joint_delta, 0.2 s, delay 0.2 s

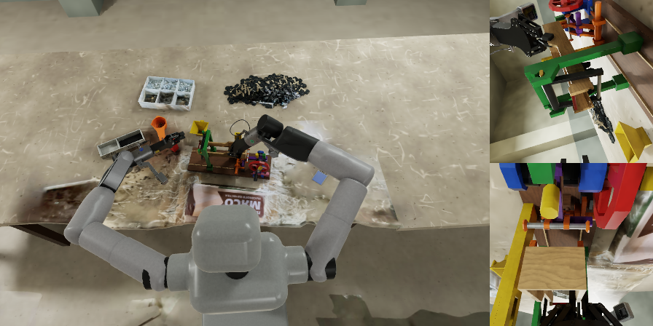R joints 105 34 -101 -85 -111 -43 -43, 478 20 142, 11 60 -79, -99 17 0, 6. L joints -82 60 104 -67 37 -41 40, 566 222 151, 52 -85 -6, 17 17 -97, 20. Camera -122 -22 1145, 48 -1 -88, -5 -100 -1

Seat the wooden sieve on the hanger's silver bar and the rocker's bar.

R497530499484496517494494 L500500500500500500500501
